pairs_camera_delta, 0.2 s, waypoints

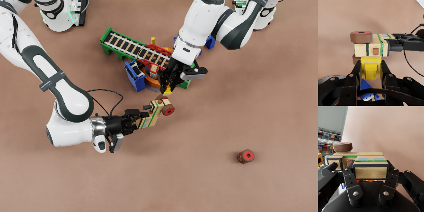R -60 57 937, 84 -11 54, -33 68 66, 64. L 28 -61 859, -33 66 68, -84 12 -53, 31. Camera 1059, -1 -33 -94

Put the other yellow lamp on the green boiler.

R: position x=+1 y=+1 z=+1 rotation rx=+0.2 ry=+0.2 rz=-0.2 grip=-40 | L: position x=-14 y=+24 z=+10 rotation rx=-1.1 ry=-0.6 rz=-1.4 grip=-31
